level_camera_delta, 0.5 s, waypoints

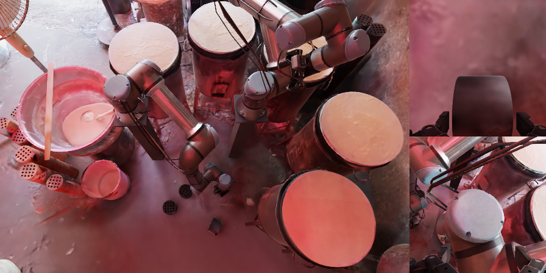R 311 794 575, -42 87 27, -9 -33 94, 88. L 128 1743 279, 1 100 0, 81 0 59, 88. Camera 1834, 0 93 37, 100 0 0

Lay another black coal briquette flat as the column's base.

R500500500500500500500 L498505502500500500500
